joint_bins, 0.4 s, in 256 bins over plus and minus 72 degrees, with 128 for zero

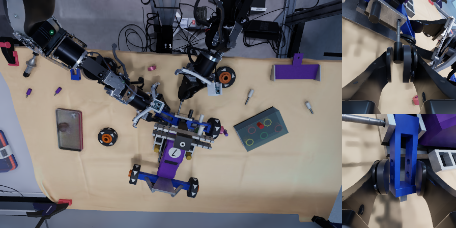R joints 22 31 -60 85 8 3 -5, 346 -21 64, 61 67 -42, 78 -44 43, 34. L joints 21 -13 17 109 -42 2 11, 269 42 91, 87 -42 -25, -18 -75 64, 11. Camera 120 12 679, 34 -2 -94, -2 100 -2

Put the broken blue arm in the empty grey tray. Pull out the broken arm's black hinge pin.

128 128 128 128 128 128 128 62 130 128 128 129 128 128 127 0
